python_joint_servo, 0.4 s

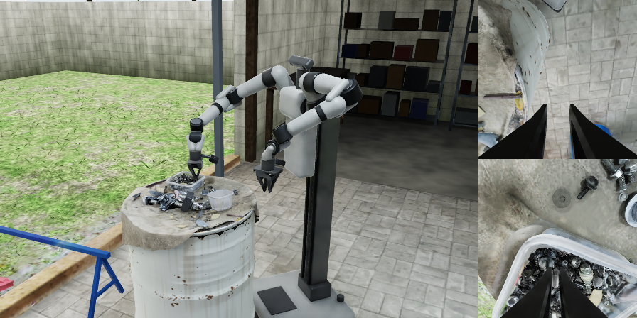R joints -56 35 -65 -79 -37 -31 -67, 471 -120 52, 1 -1 -100, 36 93 -1, 7. L joints -66 91 -82 -121 -32 -26 -55, 277 294 131, 0 1 -100, -59 81 1, 21. Camera 896 1711 823, -31 -89 -34, -94 33 0
right.servo_j([-0.971, 0.613, -1.128, -1.378, -0.639, -0.548, -1.172])
right.gripper.move(0.007)
left.servo_j([-1.160, 1.584, -1.436, -2.120, -0.556, -0.450, -0.961])
left.gripper.move(0.021)

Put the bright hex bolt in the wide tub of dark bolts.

right.servo_j([-1.003, 0.664, -1.177, -1.546, -0.530, -0.318, -1.232])
right.gripper.move(0.021)
